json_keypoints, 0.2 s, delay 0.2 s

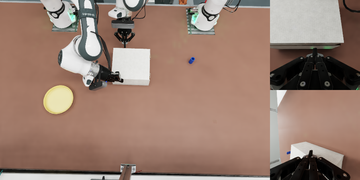R 504 -59 99, 1 70 -72, -1 -71 -70, 0. L 269 -47 110, 53 -1 -85, -3 -100 0, 1. Camera 838 29 927, -32 -1 -95, -2 100 0
{"right": {"points": [502.4, -142.7, 184.6, 504.0, -51.5, 106.0, 503.7, -66.1, 91.7]}, "left": {"points": [205.6, -45.1, 212.3, 268.5, -56.8, 110.3, 269.0, -36.3, 110.3]}}

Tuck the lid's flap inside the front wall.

{"right": {"points": [512.1, -138.9, 183.0, 514.0, -47.2, 104.9, 513.6, -61.4, 90.8]}, "left": {"points": [205.3, -45.3, 213.0, 268.3, -57.2, 111.0, 268.8, -36.4, 111.0]}}
